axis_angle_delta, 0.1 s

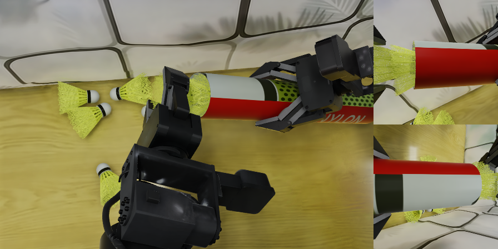R 390 -115 180, 3 84 -54, 100 2 8, 66. L 381 32 285, 87 -3 -50, -43 47 -77, 53. Camera 152 27 844, 31 -4 -95, -11 -99 0

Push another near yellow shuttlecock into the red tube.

right position: 0.0 0.0 0.0; gripper: 2.5
left position: 0.0 -0.6 -0.4; rotation: -0.98 0.09 0.16 0.2; gripper: 4.9
